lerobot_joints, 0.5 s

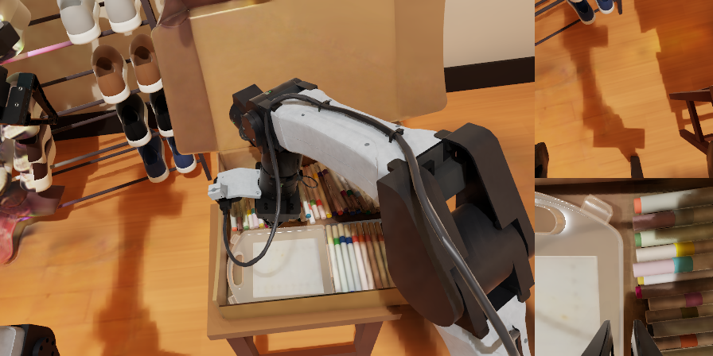R joints 45 126 108 -68 -9 -59, 299 23 49, -6 17 -98, 97 24 -1, 14. L joints 14 78 99 -84 5 10, 279 361 279, 47 3 -88, 4 -100 -1, 98. Camera -35 -98 589, 60 21 -77, 20 -97 -11
{"right_j1.pos": 44.8, "right_j2.pos": 125.8, "right_j3.pos": 108.4, "right_j4.pos": -67.8, "right_j5.pos": -9.2, "right_j6.pos": -58.7, "right_grip.pos": 15, "left_j1.pos": 13.5, "left_j2.pos": 77.9, "left_j3.pos": 99.0, "left_j4.pos": -83.6, "left_j5.pos": 5.0, "left_j6.pos": 10.2, "left_grip.pos": 100}

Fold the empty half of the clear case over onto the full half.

{"right_j1.pos": 44.9, "right_j2.pos": 125.5, "right_j3.pos": 101.9, "right_j4.pos": -61.1, "right_j5.pos": -9.1, "right_j6.pos": -57.8, "right_grip.pos": 14, "left_j1.pos": 13.5, "left_j2.pos": 77.9, "left_j3.pos": 99.0, "left_j4.pos": -83.6, "left_j5.pos": 5.0, "left_j6.pos": 10.2, "left_grip.pos": 100}
